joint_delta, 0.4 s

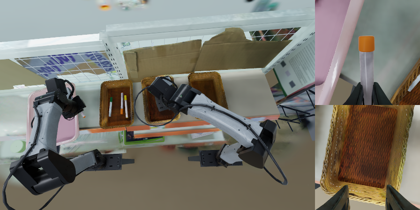R joints 53 94 86 -60 14 34, 261 -33 202, 41 14 -90, 28 -96 -2, 40. L joints 17 78 59 -58 -4 -16, 257 403 135, 20 14 -97, 56 -83 0, 11. Camera 1 -6 846, 35 1 -94, -4 -100 -3

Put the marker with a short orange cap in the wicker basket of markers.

R500500500500500500501 L367477471503501506489
